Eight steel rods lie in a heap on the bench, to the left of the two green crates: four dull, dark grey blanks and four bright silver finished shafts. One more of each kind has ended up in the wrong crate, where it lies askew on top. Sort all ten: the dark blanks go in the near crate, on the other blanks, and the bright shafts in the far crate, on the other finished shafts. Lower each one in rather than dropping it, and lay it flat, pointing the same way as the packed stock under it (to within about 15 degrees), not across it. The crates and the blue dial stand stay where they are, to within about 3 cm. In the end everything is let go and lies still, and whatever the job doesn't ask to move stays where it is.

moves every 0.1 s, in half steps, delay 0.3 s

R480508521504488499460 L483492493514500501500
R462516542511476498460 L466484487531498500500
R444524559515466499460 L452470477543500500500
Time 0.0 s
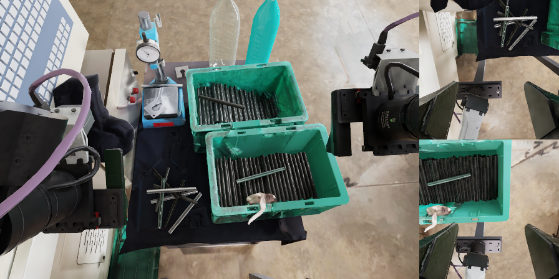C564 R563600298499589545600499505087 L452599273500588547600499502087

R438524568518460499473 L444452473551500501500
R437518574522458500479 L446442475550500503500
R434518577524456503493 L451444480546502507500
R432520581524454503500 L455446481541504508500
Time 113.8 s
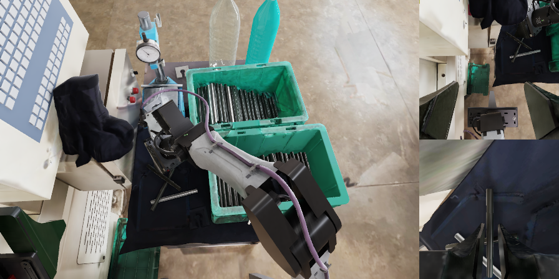C564 R460666311437577513561538569017 L436586263497559581600500504087

R498492502
R498492502
R498492502
R498492502
R498492502
R498494502
R498494502
R498494502
R498494502
R500494502
R497508493498498500510
R497524485494496497510
R496534479493496495506
R496544477491496492500
R498548477491496492500
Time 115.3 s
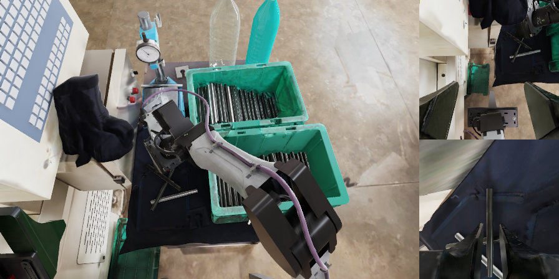C564 R460666311437577512561539569027 L436586263497559581600500504087

R499554475489496492500
R498554477489496492500
R498554477489496492500
R498554477489496492500
R498554477489496492500
R498554477489496492500
R500548480491498492500
R502530488495498495500
R503512494
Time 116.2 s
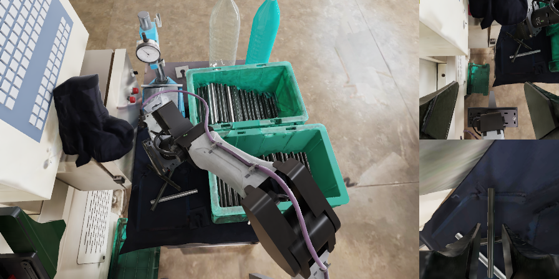C564 R460669310438578510561540569027 L436586263497559581600500504087

R504504499500500498473
R504504499500500498473
R504504499500500498487
R504504499500500498491
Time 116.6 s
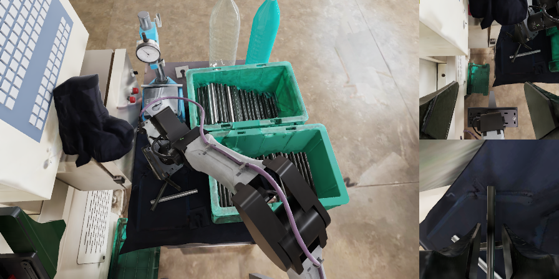C564 R460672308439579508561540569013 L436586263497559581600500504087

R504504499500500498491
R504504499500500498491
R505490505502502500491
R506474513506504503491
R508448520509504508491
R508420524514506511491
R504422519514504511491
R504424521514504511491
R504434521512504510491
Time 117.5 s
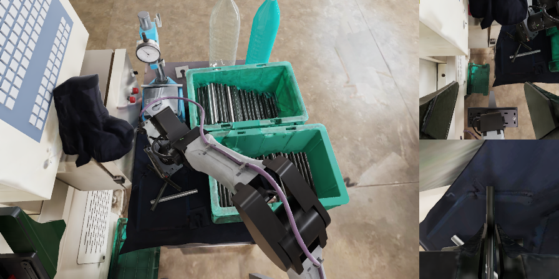C564 R460672308439579508561540569010 L436586263497559581600500504087

R504448519511504508491
R505452517509504508491
R503450519511504508491
R501452518509504508491
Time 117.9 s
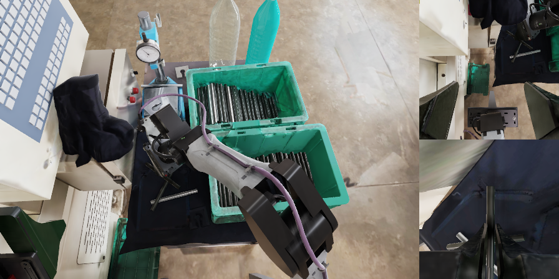C564 R460668308438578509560539570010 L436586263497559581600500504087

R499464514507502505491
R499484508
hold
hold
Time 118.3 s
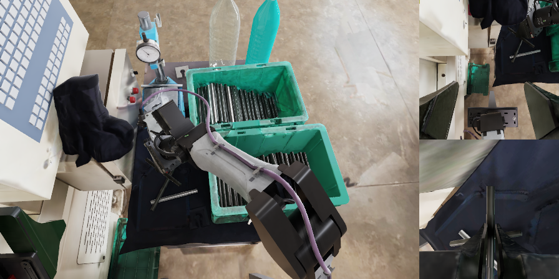C564 R460662310435575513560539570010 L436586263497559581600500504087

hold
hold
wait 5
R500506500
R500508498
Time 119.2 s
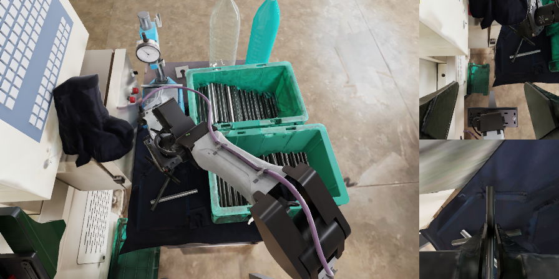C564 R460661311435575514560539570010 L436586263497559581600500504087

R500508498
R502508498
R500508498
R500508498
R502506498
R493506493491514504491
R487506485484528511491
R486504475481542517491
R488500467484550519491
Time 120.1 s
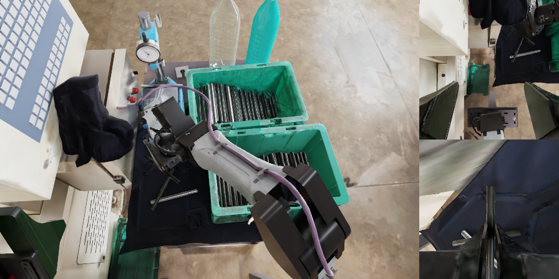C564 R460661311435575514560539570010 L436586263497559581600500504087

R493468460494554521491
R490426466507558526491
R502380480520558524491
R517358495527560519491
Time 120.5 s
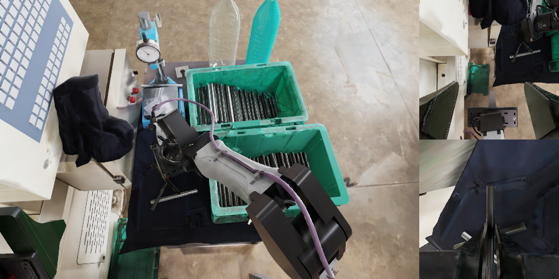C564 R463670304440578517573546550010 L436586263497559581600500504087

R539352509529554510491
R561362514526548501491
R591388515520540492491
R609406515515534487491
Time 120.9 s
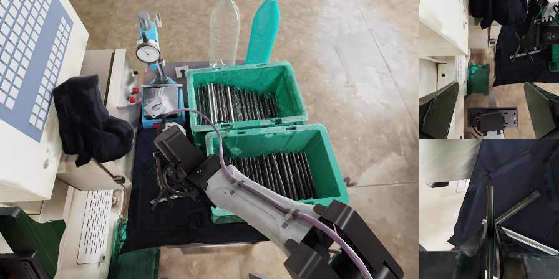C564 R465652300441571539581547536010 L436586263497559581600500504087

R609420517514528488491
R605426524514524490491
R596430522516518491491
R592440521516512491491
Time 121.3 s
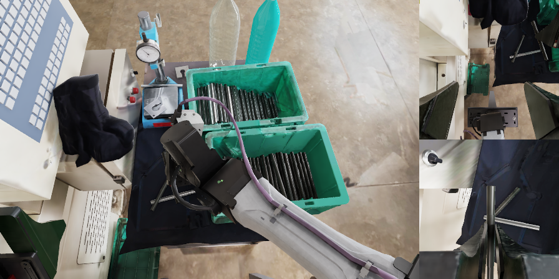C564 R479637302453570554588540525010 L436586263497559581600500504087

R592444520518510491491
R592446520520508492491
R594450518520508492491
R595460516518506491491
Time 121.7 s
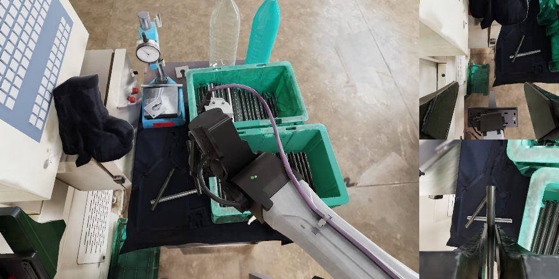C564 R492631306460570560591535520010 L436586263497559581600500504087

R595472512516504491491
R592482507516502491491
R589490501514500490491
R586492500514498492491
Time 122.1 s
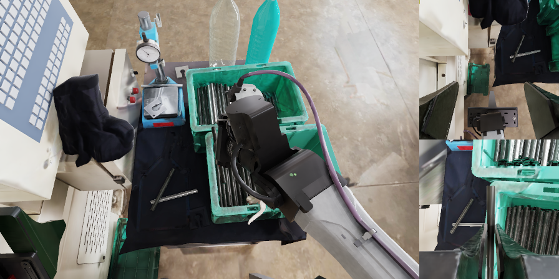C564 R507624311467566568594529517010 L436586263497559581600500504087

R583492502516498493491
R584496500518498493491
R577496500520498494491
R572506497522498494491
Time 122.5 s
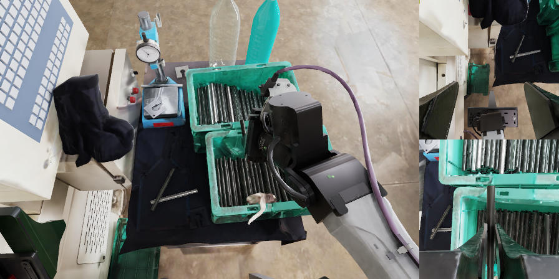C564 R523624313474564572596523513010 L436586263497559581600500504087

R564514498525498495491
R560520497529498495491
R539532499525498497491
R518540501523496498491
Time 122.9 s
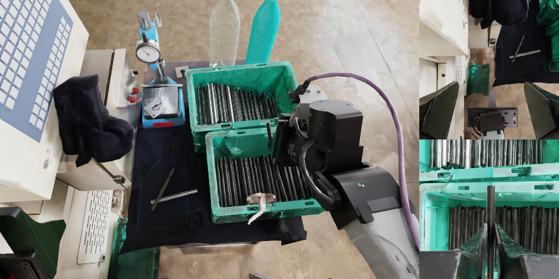C564 R539630310481564574598517509010 L436586263497559581600500504087

R501546504519494497491
R497552504510494500491
R497552506502496500491
R495550513496496501491
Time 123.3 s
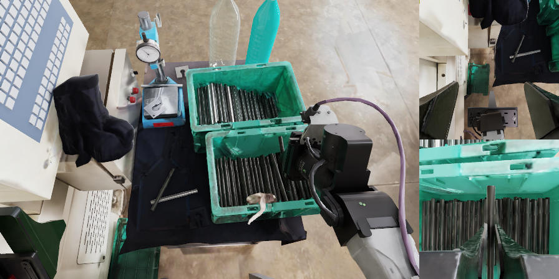C564 R543641307483565574598515509010 L436586263497559581600500504087

R495558513489496502491
R496550511491498502491
R496536509495498503491
R496520511
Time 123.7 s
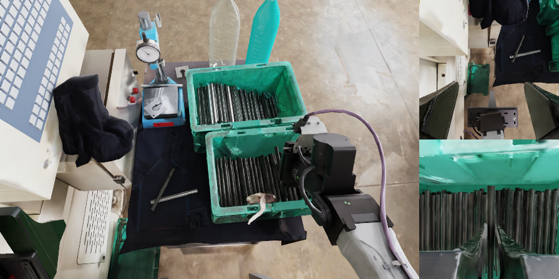C564 R543651306484571568599514509010 L436586263497559581600500504087

R495518507502498502491
R493518503
R494518501
R494518497498498502514
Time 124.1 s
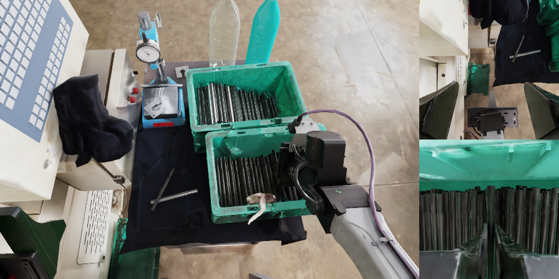C564 R543654307484573566599515508010 L436586263497559581600500504087

R496518497498498502508
R494518497498498502506
R496510497
R496504499
